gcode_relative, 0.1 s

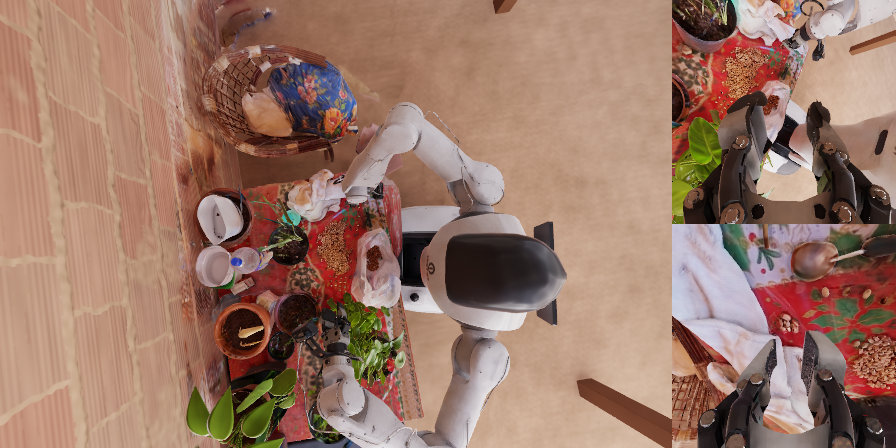R 349 -267 48, 1 0 -100, -5 100 0, 24. L 410 126 468, 8 -77 -63, -66 -52 55, 34. Camera 406 -52 1452, 1 -7 -100, -100 -2 0

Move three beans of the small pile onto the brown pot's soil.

T1 G91 G1 X-0.8 Y0.7 Z-6.2 A0.0 B0.0 C0.0 S33.5
T2 G91 G1 X0.0 Y0.0 Z0.0 A0.0 B0.0 C0.0 S34.9
